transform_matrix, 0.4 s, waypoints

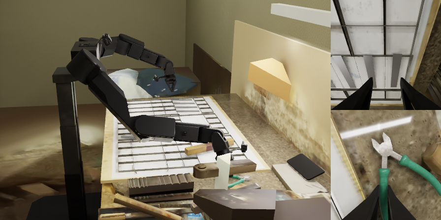R 588 -464 4, 28 -41 -87, -37 -88 29, 12. L 490 507 89, 13 -1 -99, 2 100 -1, 43. Camera 129 -1758 781, 13 93 -34, 99 -14 0
right matrix: 0.888 -0.366 0.279 0.588 -0.236 -0.883 -0.406 -0.464 0.395 0.295 -0.870 0.004; gripper: 0.012
left matrix: -0.991 0.020 0.135 0.490 0.019 1.000 -0.010 0.507 -0.135 -0.008 -0.991 0.089; gripper: 0.043

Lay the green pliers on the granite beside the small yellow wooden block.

right matrix: 0.875 -0.381 0.299 0.600 -0.243 -0.879 -0.409 -0.472 0.419 0.285 -0.862 0.010; gripper: 0.000
left matrix: -0.991 0.020 0.136 0.491 0.019 1.000 -0.011 0.507 -0.136 -0.008 -0.991 0.089; gripper: 0.044
